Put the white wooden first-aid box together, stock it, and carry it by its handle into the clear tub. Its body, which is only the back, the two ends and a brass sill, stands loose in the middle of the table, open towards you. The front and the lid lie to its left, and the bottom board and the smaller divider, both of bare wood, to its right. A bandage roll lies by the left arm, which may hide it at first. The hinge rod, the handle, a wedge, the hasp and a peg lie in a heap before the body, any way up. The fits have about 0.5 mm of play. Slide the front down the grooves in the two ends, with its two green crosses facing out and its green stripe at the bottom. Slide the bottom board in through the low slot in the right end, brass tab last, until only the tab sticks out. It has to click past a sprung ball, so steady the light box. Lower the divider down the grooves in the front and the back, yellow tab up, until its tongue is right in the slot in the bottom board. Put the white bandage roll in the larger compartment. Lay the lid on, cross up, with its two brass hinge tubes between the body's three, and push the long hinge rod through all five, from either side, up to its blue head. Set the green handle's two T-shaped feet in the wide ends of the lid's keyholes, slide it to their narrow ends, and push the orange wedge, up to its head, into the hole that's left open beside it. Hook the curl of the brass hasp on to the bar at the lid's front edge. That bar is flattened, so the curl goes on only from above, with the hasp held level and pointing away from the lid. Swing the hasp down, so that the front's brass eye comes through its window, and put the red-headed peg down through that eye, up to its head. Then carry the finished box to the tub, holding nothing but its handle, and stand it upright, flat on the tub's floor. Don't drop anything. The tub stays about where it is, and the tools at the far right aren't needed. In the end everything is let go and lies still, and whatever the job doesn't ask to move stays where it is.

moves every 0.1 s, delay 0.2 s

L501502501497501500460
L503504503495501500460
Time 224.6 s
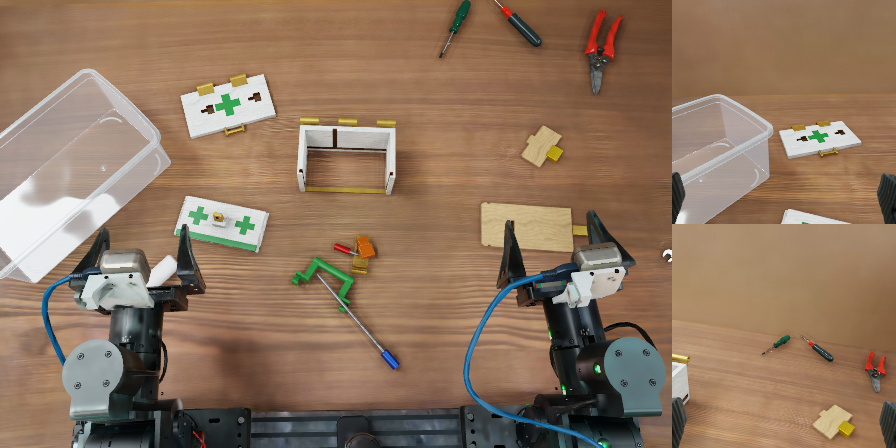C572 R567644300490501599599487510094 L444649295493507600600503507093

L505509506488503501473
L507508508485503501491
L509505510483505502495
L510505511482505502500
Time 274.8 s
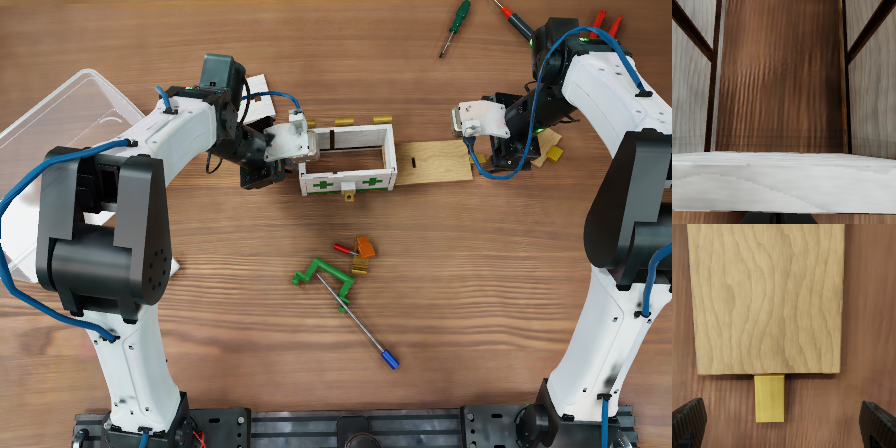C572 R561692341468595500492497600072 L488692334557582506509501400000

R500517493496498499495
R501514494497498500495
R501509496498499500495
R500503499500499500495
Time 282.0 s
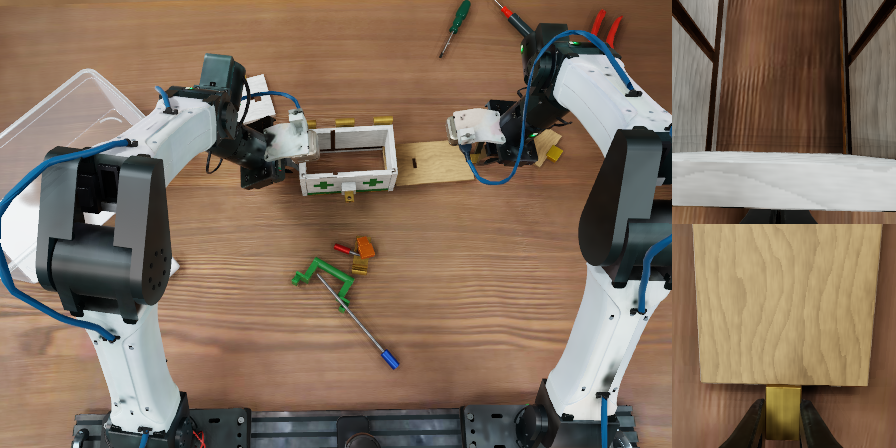C572 R561695339473596496489501599016 L488692334558581505509501400000

R491498503
R490498503
R490499503
R490498503
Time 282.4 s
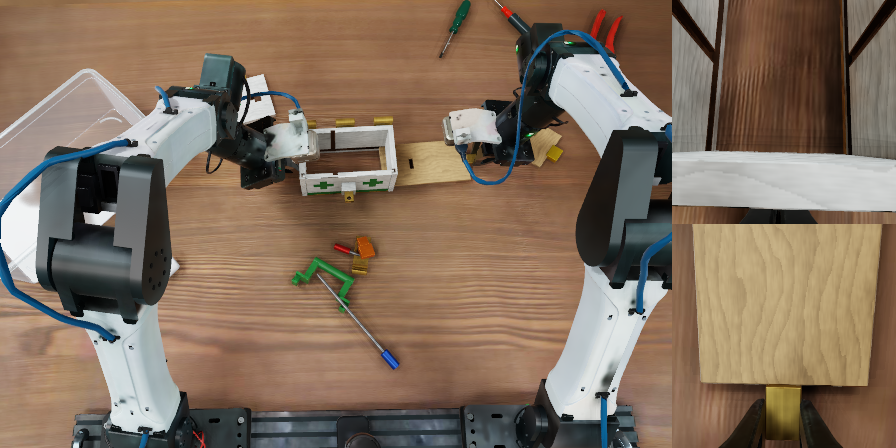C572 R560695339473596496489501599016 L488692334558581505509501400000

R491498503501500502500
R491498503
R490499503
R489499503
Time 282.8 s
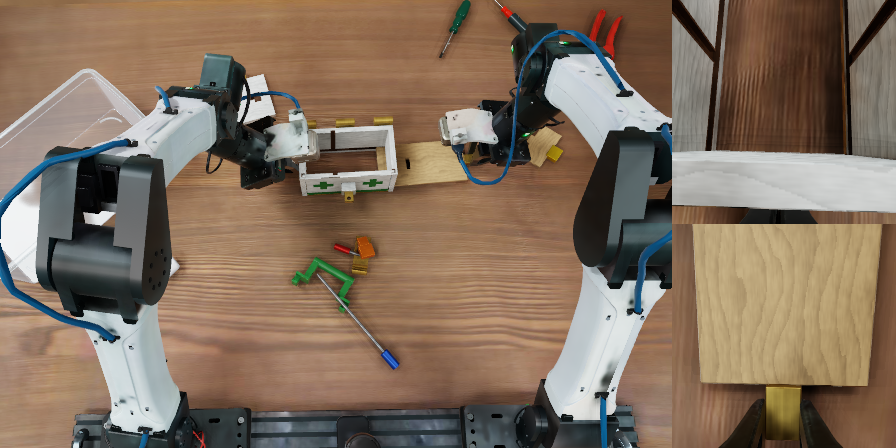C572 R559695339473596496489501599016 L488692334558581505509501400000

R488499502
R487499502
R486499501
R485500500501501503500
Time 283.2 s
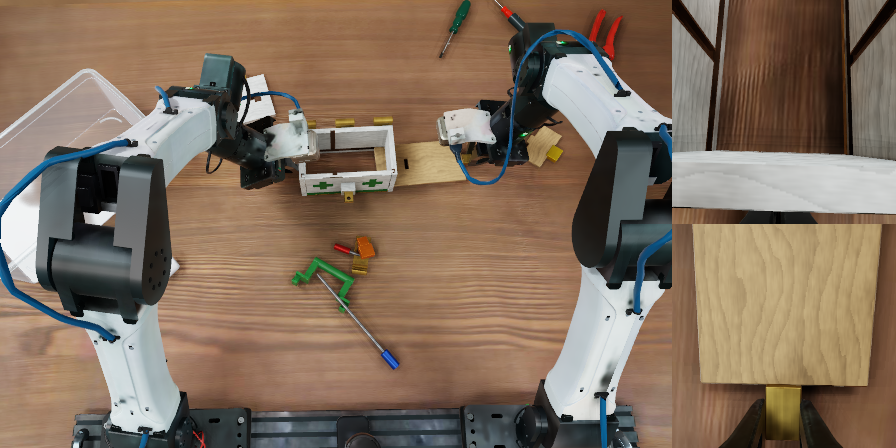C572 R558695339474596496489501599016 L488692334557582506509501400000

R484501499501501503500
R485502498500501503500
R486503497499501504500
R489504497499501504500
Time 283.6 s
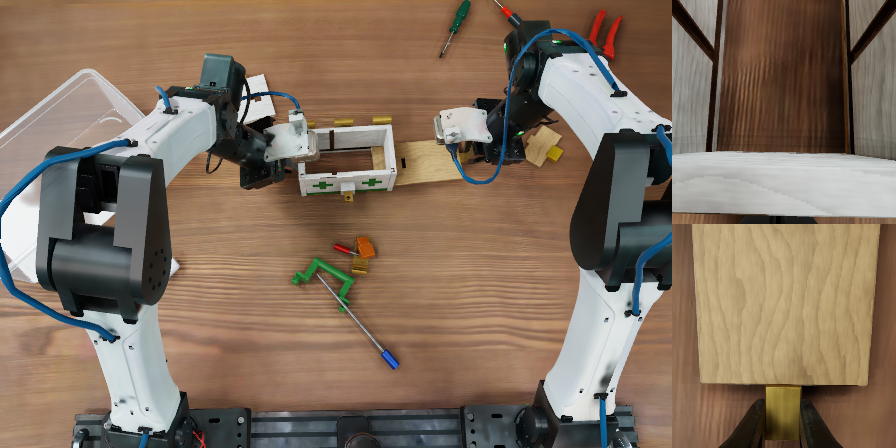C572 R557694339475597497489500599016 L488692334557582506509501400000

R489504497499501504500
R489504497499501504500
R489504497499501504500
R490503498499501504500
R495502498
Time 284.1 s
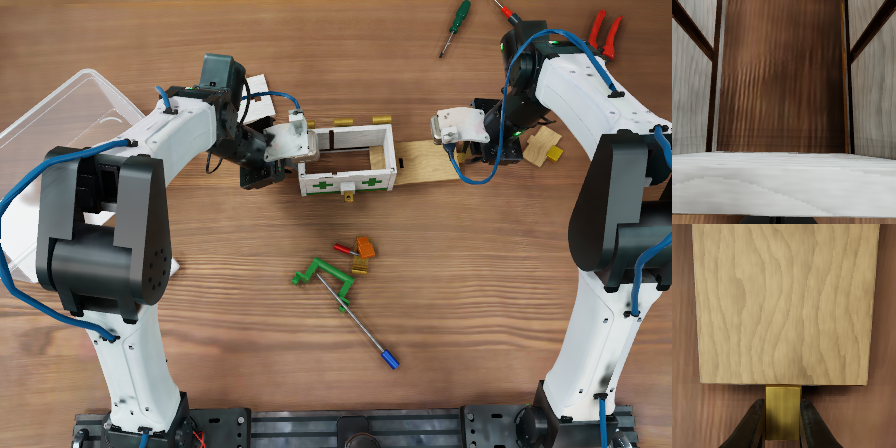C572 R555695339474596497489500599016 L488692334557582506509501400000

R499502499
R501502499
R502501500
R502501500
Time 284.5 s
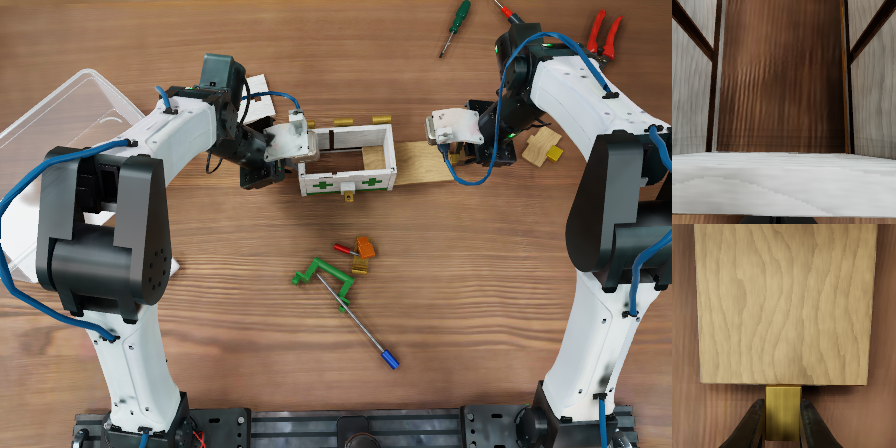C572 R553695339471596496490501599016 L488692334557582506509501400000

R502501500
R502501500
R502501500
hold
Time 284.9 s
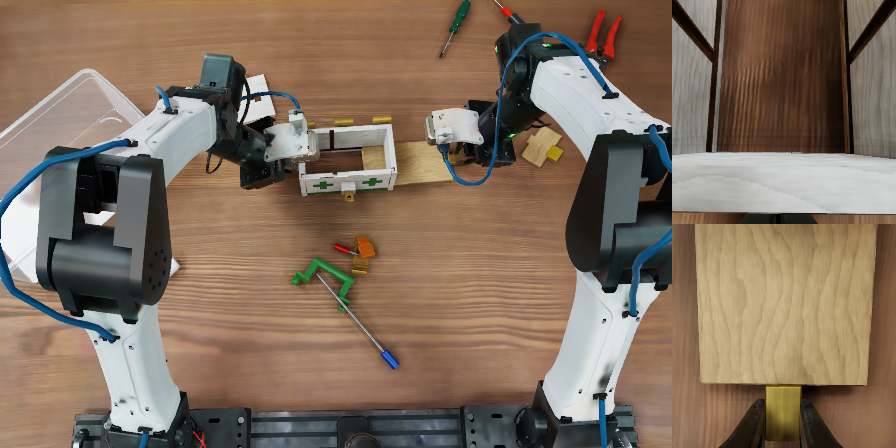C572 R553695339471596496490501599016 L488692334557582506509501400000

hold
R500501498
R500501496498500499500
R498501498499500499500
R497501502501500499500
R496501504502501499500
R494501504503501499500
R493501501501502499500
R491500499499502499500
R489500497498501499500
